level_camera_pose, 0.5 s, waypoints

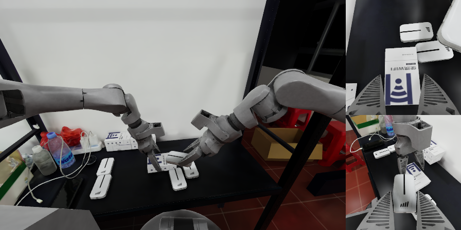R 43 406 417, -58 78 23, 37 0 93, 61. L -76 522 513, 32 94 9, 12 5 -99, 103. Base. Camera 557, 0 46 89, 100 1 0
R511602354442578523537500593061 L481630378532594509512505401103 B500500500

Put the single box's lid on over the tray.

R511602354442578523537500593055 L485632379532594510514506401104
